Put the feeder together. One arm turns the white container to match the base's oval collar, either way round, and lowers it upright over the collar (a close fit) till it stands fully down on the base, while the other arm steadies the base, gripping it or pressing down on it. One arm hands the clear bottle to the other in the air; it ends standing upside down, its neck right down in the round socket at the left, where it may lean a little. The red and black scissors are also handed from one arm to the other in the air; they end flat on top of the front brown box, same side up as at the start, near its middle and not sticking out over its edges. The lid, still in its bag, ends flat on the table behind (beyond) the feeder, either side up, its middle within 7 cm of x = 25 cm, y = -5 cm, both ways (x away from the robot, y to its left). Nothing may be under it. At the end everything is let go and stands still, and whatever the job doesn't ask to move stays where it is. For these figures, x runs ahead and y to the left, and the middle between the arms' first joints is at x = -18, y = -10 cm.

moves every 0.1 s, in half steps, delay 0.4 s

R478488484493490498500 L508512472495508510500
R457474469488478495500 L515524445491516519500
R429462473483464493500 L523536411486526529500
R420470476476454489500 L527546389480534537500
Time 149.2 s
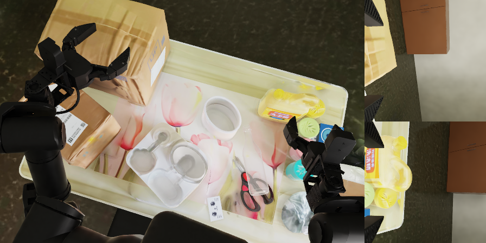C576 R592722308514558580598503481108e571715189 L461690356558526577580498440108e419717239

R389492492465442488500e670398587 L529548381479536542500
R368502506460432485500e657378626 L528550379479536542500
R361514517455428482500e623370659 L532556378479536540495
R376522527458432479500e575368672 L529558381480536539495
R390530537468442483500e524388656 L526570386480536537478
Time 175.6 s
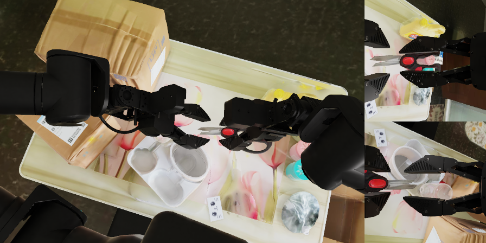C576 R527696291457590501503500600036e614643235 L518698292572570495493500400037e392620283

L501498498500502500481
L501500498500502500481
hold
hold
hold
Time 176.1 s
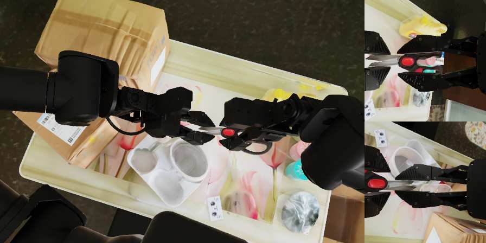C576 R527696291457590501503500600035e614643235 L519699293572570495493500400020e395619286

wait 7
R500500500500500500528
R500500500500500500528
R500500500500500500525
R499502498500500500512 L501498504
L501498504
hold
hold
hold
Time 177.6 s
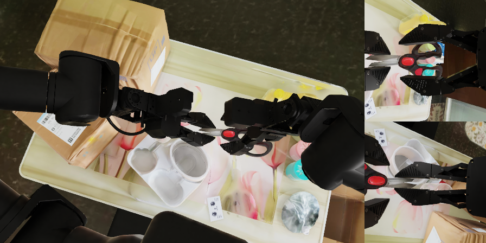C576 R527696291457590502503499600061e614643235 L519699292571570494492500400020e395619286

R514474498
R527446498
R557430487499514498500 L469500509500502500490
R583434469496526495500 L440500516501506502490
R597478446495544491500 L405498524501510502490
R598522431493556490500 L385496528501514502490
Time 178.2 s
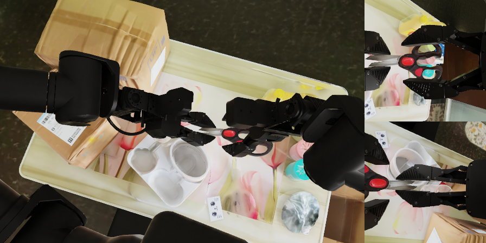C576 R529691290457590501503501600062e615642232 L519699292571570494492500400020e392622283

R599546418488558489500 L379494534500512500490
R597548419488560489500 L389490533501510498490
R568528448493542492500e519462425 L439486518498504494490
R578540439491550490500e518474413 L425488521499506498490
R587556430489558491500 L389496527501512504490
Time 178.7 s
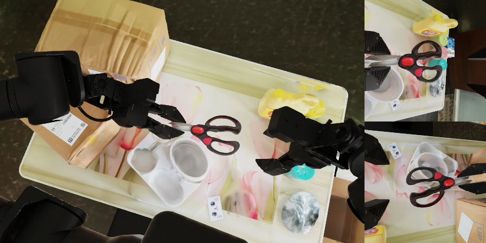C576 R551690276466594510541505591062e622638217 L493700298567573487480501402020e378641271

R590580423486562489494 L372500534501512502490
R585592422486564489494 L371500535501512502490
R567604424485558492489 L369504535499512502490
R556610429488554493491 L371504535501512502490
R544618430488550495487 L371516535501510502490
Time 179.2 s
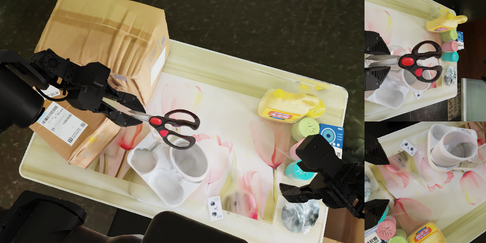C576 R571702261481597516577505563062e626636197 L468698303565573480469502405020e374670256

R541620433488548493490 L372526534499510502490e492474502
R531600443488538495489 L374542532499512502490e488452514
R523580451489530497493 L373552530499512504490
R511542474494516500500 L376558527497510505490
R502516487 L378558524497510505490
